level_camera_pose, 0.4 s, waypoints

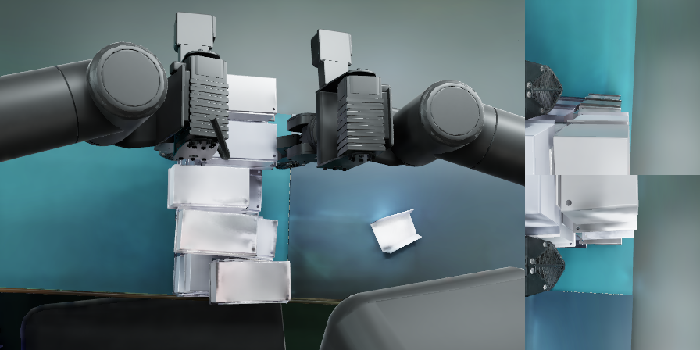R 303 884 196, -5 100 0, 100 5 0, 0. L 138 881 198, 5 100 0, 100 -5 1, 0. Camera 967, 28 94 18, 96 -29 0
R576721299495600500600505500000 L534720300505600500600495501000

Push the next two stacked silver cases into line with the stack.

R579721299495600500600505501000 L524720299505600500600495500000
